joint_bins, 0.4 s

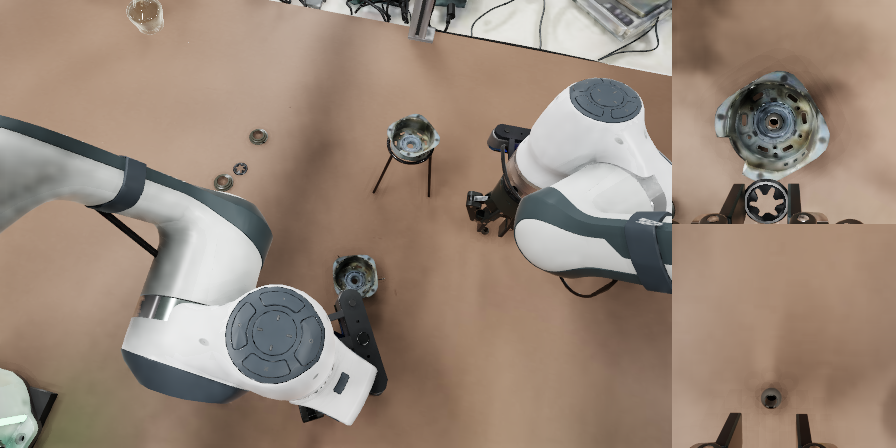R joints 17 31 16 -115 -14 144 41, 505 -198 46, 0 0 -100, 1 -100 0, 34. L joints -21 18 -46 -135 25 145 -27, 184 58 91, 0 1 -100, -86 -51 0, 28. Camera 147 1 757, 38 9 -92, 25 -97 0

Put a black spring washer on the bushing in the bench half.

128 128 128 128 128 128 128 99 129 128 127 128 129 128 127 0
